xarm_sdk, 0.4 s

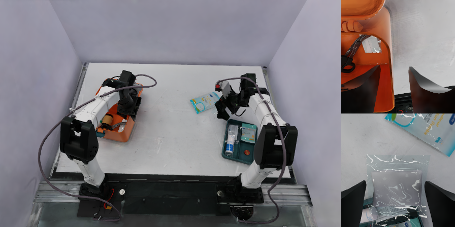R 374 -248 120, 35 53 -78, 82 -57 -1, 81. L 325 200 120, 21 -8 -98, -23 -97 4, 40. Camera -165 0 978, 51 1 -86, 2 -100 0
right.set_servo_cartesian([374.1, -247.8, 120.0, -179.0, -39.0, 55.0])
right.set_gripper_position(802)
left.set_servo_cartesian([325.0, 199.9, 120.2, 177.8, -12.7, -12.7])
left.set_gripper_position(392)

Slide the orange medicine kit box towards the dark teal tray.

right.set_servo_cartesian([374.1, -247.8, 120.1, -179.0, -39.0, 55.0])
right.set_gripper_position(695)
left.set_servo_cartesian([331.3, 203.3, 111.9, 180.4, -14.9, -11.8])
left.set_gripper_position(396)
